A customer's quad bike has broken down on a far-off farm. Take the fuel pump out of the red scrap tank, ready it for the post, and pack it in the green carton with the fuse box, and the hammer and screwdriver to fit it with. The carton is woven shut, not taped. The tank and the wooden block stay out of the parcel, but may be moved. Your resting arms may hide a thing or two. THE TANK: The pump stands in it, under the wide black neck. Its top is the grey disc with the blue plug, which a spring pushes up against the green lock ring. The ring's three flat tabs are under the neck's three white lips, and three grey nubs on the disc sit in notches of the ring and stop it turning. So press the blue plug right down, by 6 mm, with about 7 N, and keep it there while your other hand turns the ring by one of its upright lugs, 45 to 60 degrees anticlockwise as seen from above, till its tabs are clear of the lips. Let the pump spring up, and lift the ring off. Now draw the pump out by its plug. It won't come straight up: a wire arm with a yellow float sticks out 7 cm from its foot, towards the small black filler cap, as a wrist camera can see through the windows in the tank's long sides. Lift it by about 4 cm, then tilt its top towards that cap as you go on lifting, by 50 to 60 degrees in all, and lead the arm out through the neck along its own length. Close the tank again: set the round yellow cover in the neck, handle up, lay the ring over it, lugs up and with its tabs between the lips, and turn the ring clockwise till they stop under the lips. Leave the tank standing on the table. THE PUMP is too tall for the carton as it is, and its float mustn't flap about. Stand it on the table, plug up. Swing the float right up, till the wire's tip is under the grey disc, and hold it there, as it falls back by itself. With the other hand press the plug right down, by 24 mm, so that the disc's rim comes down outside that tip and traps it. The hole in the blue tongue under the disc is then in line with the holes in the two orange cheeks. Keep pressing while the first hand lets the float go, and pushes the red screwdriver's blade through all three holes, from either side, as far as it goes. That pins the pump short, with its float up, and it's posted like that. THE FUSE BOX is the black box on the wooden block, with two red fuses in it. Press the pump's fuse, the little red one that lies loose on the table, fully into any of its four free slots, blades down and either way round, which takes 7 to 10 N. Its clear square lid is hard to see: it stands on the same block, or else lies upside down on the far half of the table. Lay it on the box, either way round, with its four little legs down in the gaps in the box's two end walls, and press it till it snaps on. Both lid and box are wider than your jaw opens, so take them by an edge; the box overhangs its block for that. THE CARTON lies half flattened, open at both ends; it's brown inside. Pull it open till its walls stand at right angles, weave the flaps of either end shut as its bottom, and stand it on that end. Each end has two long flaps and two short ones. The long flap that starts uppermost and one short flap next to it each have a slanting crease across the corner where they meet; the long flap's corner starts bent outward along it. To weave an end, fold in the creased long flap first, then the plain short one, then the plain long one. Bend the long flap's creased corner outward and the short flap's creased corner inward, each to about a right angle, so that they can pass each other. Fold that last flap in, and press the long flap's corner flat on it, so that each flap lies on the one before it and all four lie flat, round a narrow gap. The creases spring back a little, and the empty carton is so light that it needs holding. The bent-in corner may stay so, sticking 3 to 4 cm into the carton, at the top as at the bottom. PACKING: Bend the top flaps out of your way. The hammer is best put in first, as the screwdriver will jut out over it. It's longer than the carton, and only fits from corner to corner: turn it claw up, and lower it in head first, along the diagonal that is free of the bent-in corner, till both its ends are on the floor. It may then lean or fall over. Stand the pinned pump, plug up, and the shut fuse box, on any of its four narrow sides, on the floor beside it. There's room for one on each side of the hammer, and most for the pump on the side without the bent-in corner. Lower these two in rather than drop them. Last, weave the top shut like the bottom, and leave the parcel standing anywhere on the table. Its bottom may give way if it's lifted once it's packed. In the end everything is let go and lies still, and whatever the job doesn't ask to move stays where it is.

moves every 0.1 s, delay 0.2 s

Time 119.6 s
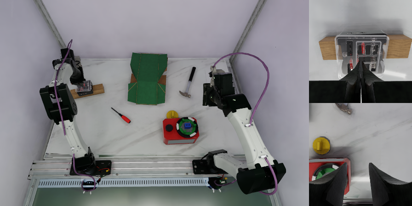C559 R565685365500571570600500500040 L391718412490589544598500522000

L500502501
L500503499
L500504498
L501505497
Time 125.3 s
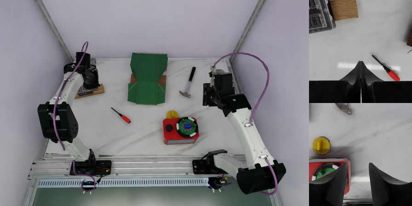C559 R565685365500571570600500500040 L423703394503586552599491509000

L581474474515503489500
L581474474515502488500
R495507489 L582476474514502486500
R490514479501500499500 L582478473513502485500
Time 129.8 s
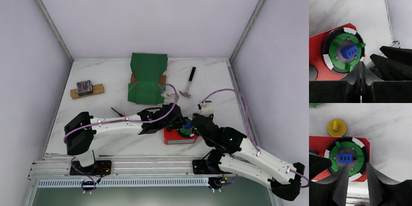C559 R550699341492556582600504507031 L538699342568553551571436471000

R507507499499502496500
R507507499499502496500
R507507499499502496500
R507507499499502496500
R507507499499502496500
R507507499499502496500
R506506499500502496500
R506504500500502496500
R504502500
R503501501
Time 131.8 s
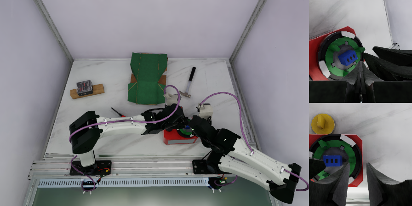C559 R554709342501558581600496501031 L541703344569552551570435471000

R489515504501496504500 L495530499498501505500
R490509503500496504500 L490539497497501509500
R490501503501496504500 L486547495496501512500
R491499502500497503500 L483549495496501513500
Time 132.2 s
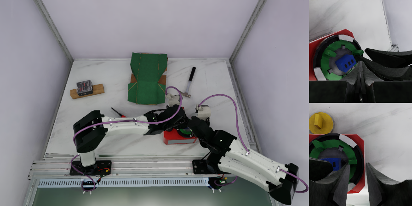C559 R553713344501557582600497501031 L544704345570549552569434470000

R491498502500496503500 L482547494496501513500
R491498501500496504500 L482544494496501512500
R491498501500496504500 L483543494496501512500
R491498501500497504500 L482545494496501513500
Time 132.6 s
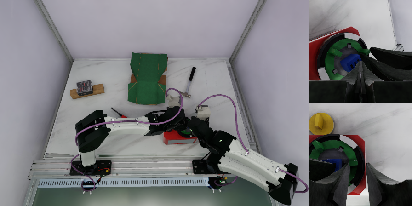C559 R553714344501557582600497501031 L543708345569552551571435471000

R491499501500497503500 L480548494495501514500
R491499501500497503500 L479551493495501515500
R491498501500497503500 L478554493495501516500
R492498502500497503500 L478555492495501516500
R492498502500497504500 L477555492495501516500
R492498502501497504500 L477555492495501517500
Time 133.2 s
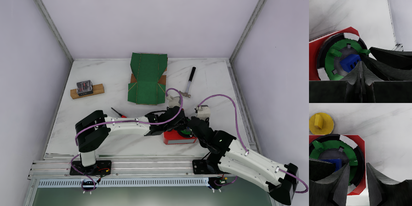C559 R553714344501557582600497501031 L544708345569551551570435471000

R491498501501497504500 L476555492494501517500
R491498501500497504500 L476555492494501517500
R491498501500497503500 L476554492494501517500
R492497501500497503500 L476554492494501517500
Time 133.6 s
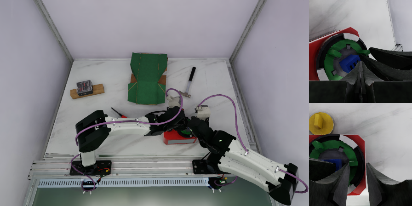C559 R553714344501557582600497501031 L544708345569551551570435471000

R491497501501496504500 L476554492494501517500
R492497502501497504500 L476554492494501517500
R492497501501497504500 L476554492494501517500
R491498501500497503500 L477552492495501517500
R491498501500497503500 L477547492495501516500
R492498501500497503500 L477546492495501517500
R492497501500497503500 L476547492495501517500
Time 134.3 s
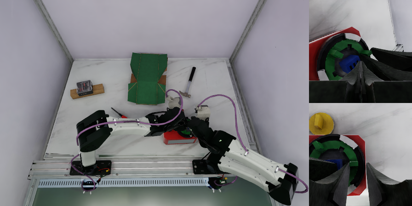C559 R553714344501557582600497501031 L544710345569551551570435471000

R492497501500497503500 L476547492495501517500
R492497501500497503500 L476547492495501517500
R492497501500497503500 L476547492494501517500
R492497501500497503500 L476547492494501517500
R492497501500497503500 L476547492494501517500
R492497501500497503500 L476547492495501517500
R492497501501497503500 L476547492495501517500
R493497501501497503500 L476547492494501517500
R494497501501498503500 L476547492494501517500
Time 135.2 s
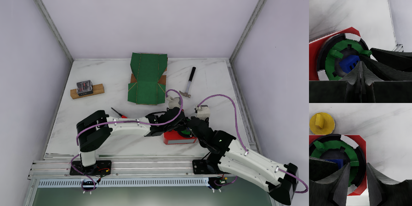C559 R553714344500557582600497502031 L544710345569550551570434471000

R494497501501498503500 L476547492494501518500
R494497501500498503500 L476547492494501517500
R494497501500498503500 L476546492495501517500
R494497501500498503500 L477546492495501517500
R493497501501498503500 L477546492495501517500
R494497501501498503500 L476546492495501517500
R494496501501498503500 L476546492495501517500
R494497501501499504500 L476546492495501517500
R494497501500498503469 L476547492494501517500
R494497501500498503469 L476547492494501517500
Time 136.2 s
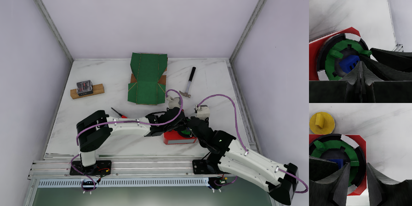C559 R553714344500557582600497503031 L544710345569550551569434471000

R493497502501498504475 L476547492494501517500
R492496501501498504475 L476547492495501517500
R492496501501498504475 L476546492495501517500
R492497501501498504490 L476547492494501517500
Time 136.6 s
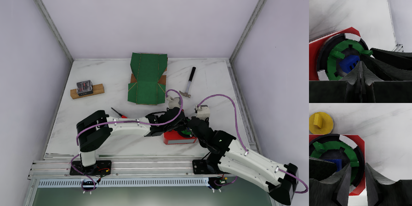C559 R553714344501557582600496502026 L544710345569550551569434471000

R493497501501498504490 L476547492494501517500
R493497501501498504490 L476547492494501517500
R492497501500498504490 L476546492495501517500
R493498501500498504490 L476546492495501517500
R493497501500498504490 L476546492495501517500
R493496501501498504490 L476547492494501517500
R492497501501498504490 L476547492494501517500
R492497501500498504490 L476547492494501517500
R493497501500498504490 L476547492494501517500
R493497501501498504490 L476547492494501517500
R492496501501498504490 L476547492494501517500
R492497501501498504490 L476546492495501517500
R493498501500498504490 L476546492495501517500
R493497501501498504490 L476547492494501517500
R493497501501498504490 L476547492494501517500
R492497501500498504490 L476547492494501517500
R493498501500499504490 L476547492495501517500
R493498501500498504490 L476546492495501517500
R492496501501498504490 L476547492494501517500
R492496501501498504490 L476547492494501518500
R492497501501498504490 L476547492494501517500
R493497501501498504490 L476546492495501517500
R493497501501498504490 L477546492495501517500
R493497501500498504490 L476546492495501517500
R494497501500499503490 L476546492495501517500
R495496501 L476546492495501517500
R496494501501499502506 L476546492494501517500
R497494500 L476547492494501517500
R497493500500499501514 L476547492494501517500
R498493500500499501506 L476546492495501517500
R497493500 L476546492495501517500
R496492501501499503494 L476546492494501517500
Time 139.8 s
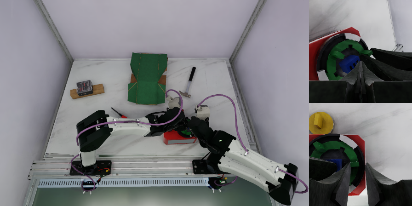C559 R553714344501557582600496502031 L544710345569550551569434471000

R495492502501499503495 L476546492494501517500
R493491502501498504500 L476546492495501517500
R493491503501498504500 L477546492495501517500
R491491503502498505500 L477546492495501517500
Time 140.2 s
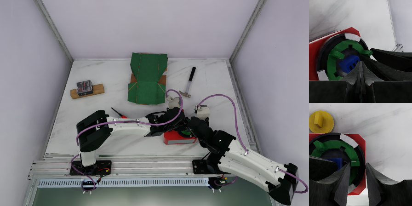C559 R553714344500558581600496503029 L544710345569550551569434471000

R491492503502498505500 L476546492495501517500
R491492503502498505500 L476546492495501517500
R491492503502499505500 L476546492495501517500
R491492503502498505500 L476547492494501517500
R491492503502499505500 L476547492494501517500
R492492503502499505500 L476546492494501517500
R492492503502499505500 L476546492495501517500
R492492503502499505500 L476546492495501517500
R492492503502499505500 L476546492495501517500
R492492503502499505500 L476546492494501517500
R492492503502499505500 L476547492494501517500
R492492503502499505500 L476546492494501517500
R492492503502499505500 L476546492495501517500
R493493503502499505500 L476546492495501517500
R493493503502499504500 L477546492495501517500
R493493503501499504500 L476546492495501517500
R493494503501499504500 L476546492495501517500
R493493503501499504500 L476547492494501517500
R493493503502499504500 L476547492494501517500
R492493503502499504500 L476547492494501517500
R493493503502499504500 L476546492495501517500
R493493503502499504500 L476546492495501517500
R493493503502499504500 L476546492494501517500
R493493503501499504500 L476547492494501517500
R493493503501499504500 L476547492494501517500
R493493503502499504500 L476546492495501517500
R493493503502499504500 L476546492495501517500
R493493503502499504500 L476546492495501517500
R493493503501499504500 L476546492494501517500
R493493503501499504500 L476547492494501517500
R493493503502499504500 L476546492494501517500
R493493503502499504500 L476546492495501517500
R493493503502499504500 L476546492495501517500
R493493503501499504500 L477546492495501517500
R493493503501499504500 L476546492494501517500
R493493503502499504500 L476546492495501517500
R493492503502499504500 L476546492495501517500
R493493503502499504500 L477546492495501517500
R493493503501499504500 L476546492495501517500
R493493503501499504500 L476546492494501517500
R493493503502499504500 L476546492495501517500
R493493503502499504500 L476547492494501517500
R493492503502499504500 L476546492495501517500
R493493503501499504500 L476546492495501517500
R493493503502499504500 L476546492495501517500
R493493503502499504500 L476547492494501517500
R493493503502499504500 L476547492494501517500
R494491503501499504500 L476547492494501518500
R495488503501499504500 L476547492494501517500
R495486503501499504500 L476546492495501517500
R495484503502499504500 L477546492495501517500
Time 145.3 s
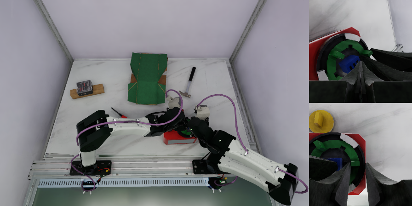C559 R553715344500558581600495504028 L544710345569550551569434471000

R495484503502499503500 L477546492495501517500
R496485502502499503500 L476546492495501517500
R500492501 L476546492495501517500
R502496499 L476546492495501517500
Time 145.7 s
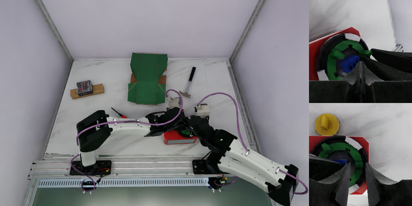C559 R551712345496558582600500505028 L544710345569550551569434471000

R501496499 L476546492494501517500
R500495499 L476546492494501517500
R500495499 L476547492494501517500
R501495499 L476546492495501517500
R501497499 L477546492495501517500
R501500499 L476546492495501517500
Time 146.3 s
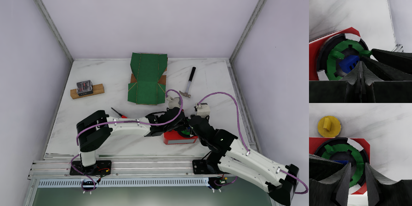C559 R551711345496557582600500505027 L544710345569550551569434471000

R501502499 L476546492495501517500
R501504499 L476546492495501517500
R501506499 L476546492494501517500
R501508499 L476547492494501517500
R501508499 L476547492494501517500
R501508499 L476546492495501517500
R501509499 L476546492495501517500
R501509499 L476546492495501517500
R501508498 L476546492495501517500
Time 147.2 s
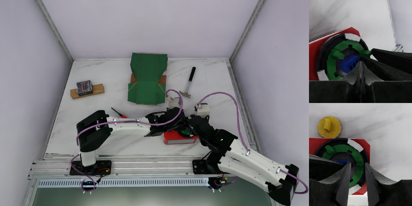C559 R551710345496556582600500505027 L544710345569550551569434471000

R501508497 L476547492494501517500
R501508497 L476547492494501518500
R501508497 L476547492494501518500
R501508497 L476546492495501517500
R501508497 L477546492495501517500
R501508497 L477546492495501517500
R501508497 L476546492495501517500
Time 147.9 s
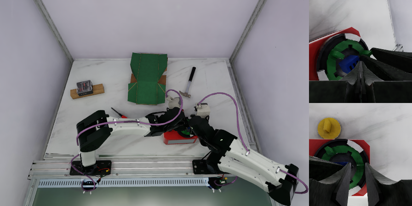C559 R551711345496556583600500504027 L544710345569550551569434471000

R502507497 L476546492495501517500
R501505497 L476546492495501517500
R501505497 L476546492494501517500
R501505497497500499500 L476547492494501517500
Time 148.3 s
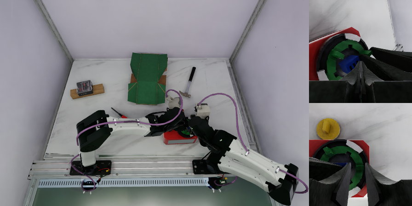C559 R551711346497555584600500504027 L544710345569550551569434471000

R501507497497500499491 L476546492494501517500
R501509497498500499491 L476546492495501517500
R502509497498499499494 L476546492495501517500
R502508497 L477546492495501517500
R502504497 L476546492495501517500
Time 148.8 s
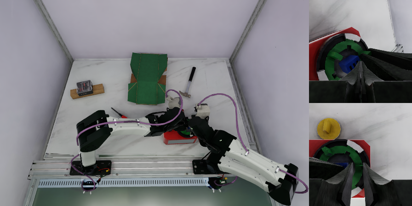C559 R551712346497555583600501503019 L544710345569550551569434471000

R502503498 L476546492495501517500
R502503498498500498500 L476546492495501517500
R502503498498500498500 L476546492494501517500
R502503498 L476547492494501517500
R502501498 L476546492494501517500
R502501498 L476546492495501517500
R502502498 L476546492495501517500
R502502498 L476546492495501517500
R502502498 L476546492495501517500
R502501498 L476546492494501517500
R502502498 L476546492494501517500
R502501498 L476546492495501517500
R502502498 L476546492495501517500
R502501498 L477546492495501517500
R502501498 L476546492494501517500
R502501498 L476546492494501517500
R502501498 L476546492495501517500
R502501498 L477546492495501517500
R502501498 L477546492495501517500
R502502498 L476546492495501517500
R502501498 L476546492495501517500
R502501499 L476546492495501517500
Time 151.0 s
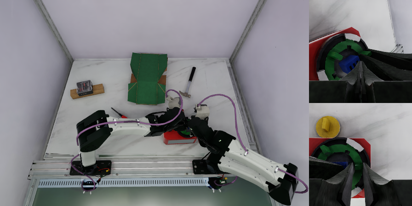C559 R551713345497556583600501504019 L544710345569550551569434471000

R502501499 L476546492494501517500
R502501499499500498481 L476547492494501518500
R502501499499500499481 L476546492494501517500
R499500499499499500487 L477546492495501517500
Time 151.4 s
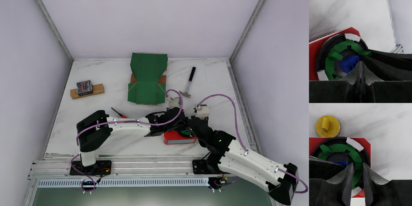C559 R551713345497556583600500503016 L544710345569550551569434471000

R499500499499499500487 L477546492495501517500
R499500499499499500488 L477546492495501517500
L476546492495501517500
L476546492495501517500
L476546492495501517500
L476546492495501517500
L476546492494501517500
L476546492494501517500
L476546492495501517500
L476546492495501517500
R499499501499492499490 L476546492495501517500
R498497503499485499490 L476546492494501517500
R495498505499477499490 L476546492494501517500
R494500505500473498490 L476546492495501517500
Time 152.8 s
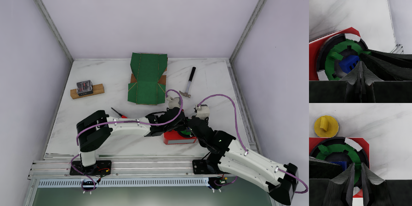C559 R551713345496556583600500504013 L544710345569550551569434471000

R492500506501470497490 L477546492495501517500
R490500507502469497490 L476546492495501517500
R488499507503469497490 L476546492495501517500
R487498507504468498490 L476546492495501517500
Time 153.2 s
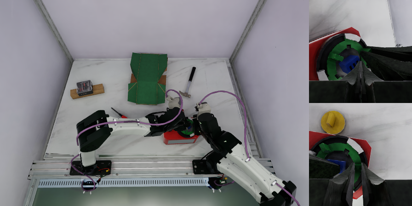C559 R552714346480559578597503523013 L544710345569550551569434471000

R486498507504468498490 L476546492495501517500
R486498506504468499490 L476546492494501517500
R486498505504468499490 L476546492494501517500
R486498504503469499490 L476546492495501517500
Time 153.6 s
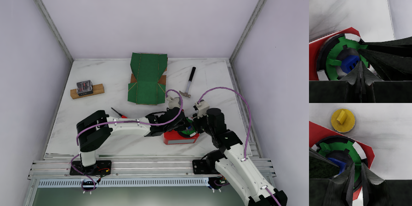C559 R550714348462559572589502545013 L544710345570550551569434471000

R486498503503469499490 L476546492495501517500
R487498502503469499490 L476546492495501517500
R487499502504468500490 L477546490494502517500
R486499501503468500490 L477546489494502517500
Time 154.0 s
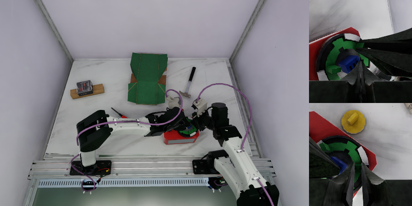C559 R548713350448559562578503562013 L544710345569550552569434471000

R489500498503476500490 L477546489494502517500
R492499497504483500490 L477546488494503517500
R494499497504489500490 L477546488494503517500
R496501496503491500490 L478546487494503517500
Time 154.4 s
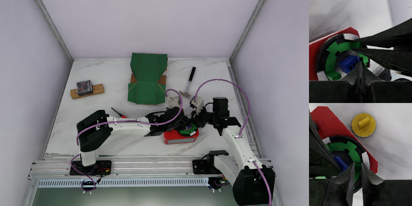C559 R546713352434559547560504580013 L544710346569550553570434471000

R496501496503491500490 L478546486494503517500
R496501495503491500490 L478546487494503517500
R496501496503492500490 L478546487494503517500
R496501496503492500490 L478546487494503517500
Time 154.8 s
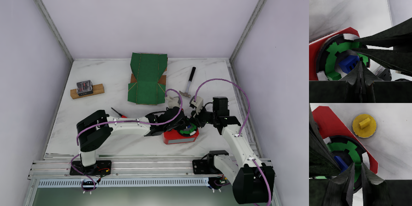C559 R546713352433559546559504581013 L544710346569550553570434471000

R496501496503492500490 L483534488495503513500
R496501496503492500490 L488523490496503509500
R496501496503492500490 L492512492497502506500
R496501496503492500490 L496503493498502503500
R496498496503492500490 L496496493498502502500
R496495496503492500490 L496489494498502502500
R496492495503492500490 L496483494498502502500
R496490496503492500490 L496477493498502503500
R496487496502492500490 L495472493498502502500
R496485496502493500490 L494465492
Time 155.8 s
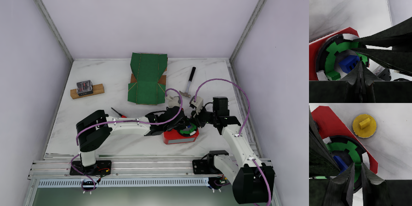C559 R546713352433559546559504581013 L544709346568551553570435472000

R496484496501494500490 L487458486
R497486495501495501490 L481454481500502498500
R498488496501496500490 L475450476501502497500
R499490496500497500490 L471446474501502495500
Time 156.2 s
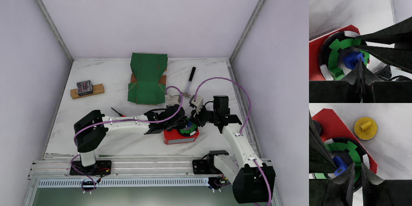C559 R545711352431558544555503583013 L541706345566555552573438473000

R500490496 L467441476505508499514
R500490496 L464437482508514503511
R500489496 L459448492517528510536
R500489496 L456456495524542514526
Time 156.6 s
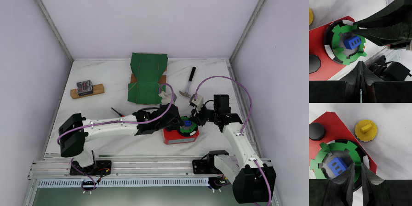C559 R545708352431557543555503584013 L533694339567554550573438470005

R500479497 L453488501530550513540
R500469499502498499490 L453515498534556512527
R502458506503498499490 L460546492534555508522
R503455511503499499490 L469561491534553503507
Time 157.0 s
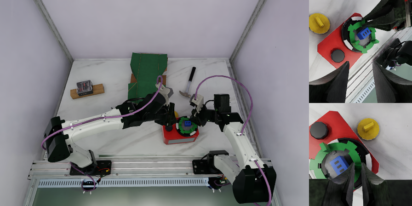C559 R545707351431559542555505584013 L518688341572557539567457439050

R513466533502503499490 L484557494531546495500
R523478551501506499490 L495548499529540488500
R536496568500509499490 L505537504528534484500
R544507576502510499490 L509538507526530483500
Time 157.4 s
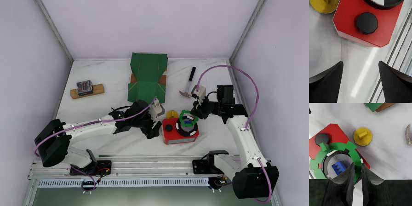C559 R545695356431558544556503583013 L502716338574565517539479410064

R548517576506509499490 L513517507521522484500
R551523574509508499490 L518493508517516484500
R553531568511508498490 L524471509514511484500
R556536564512507498490 L522468508511508485500
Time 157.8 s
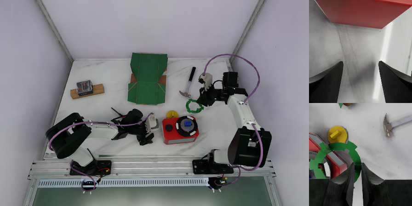C559 R558703376438562547567511574013 L497736337579561508518490402064

R554541556513506497490 L516475505507506489500
R552543551513505497490 L514478503506505491500
R543538541513503497490 L512479502505505492500
R534533533512502497490 L511480502505505492500
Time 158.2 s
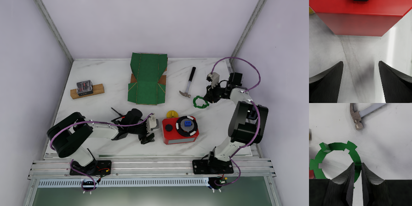C559 R573721391443563553575512566013 L500734338583556508513496401064

R522525524511500497490 L511480502505505492500
R513521517510499497490 L511480502504504492500
R508517511509498497490 L511480502504504492500
R505517505507498498490 L511480502504504492500
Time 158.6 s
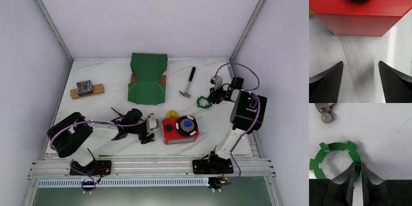C559 R582734399447561559578508562013 L500734338583555508512497401064

R504511503505498499490 L511480502504504492500
R504506501504498499490 L511480502504504492500
R504507498 L511480502504504492500
R504507496 L510482502504504493500
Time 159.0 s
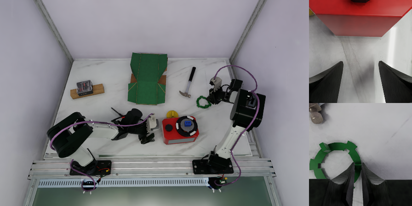C559 R583738402447558562577504563013 L500733338583555508512497401064

R504507496 L508484503503503494500
R504507496 L506488503503502496500
R504507496 L504491503502501497500
R504507496 L504492503
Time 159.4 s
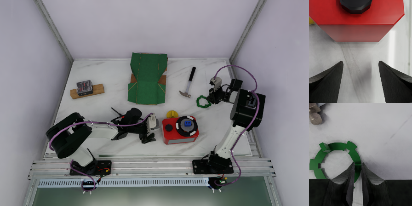C559 R583737402447557562577503563013 L502731338586551506509498400064

R504506496 L504493502
R504507495 L503493503
R504507496 L503494503
R504507496 L503494502
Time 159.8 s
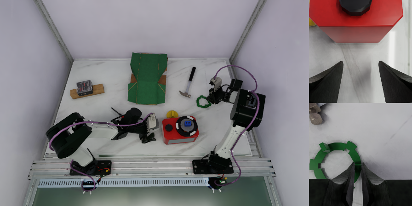C559 R583737402446557562577503564013 L502730338586550506508498400064

R504507496 L503494502
R504507496 L503494502
R504507496 L503494502
R504507496 L503494502
R504507496 L503494502
R504507496 L503494502
R504507496 L503495502
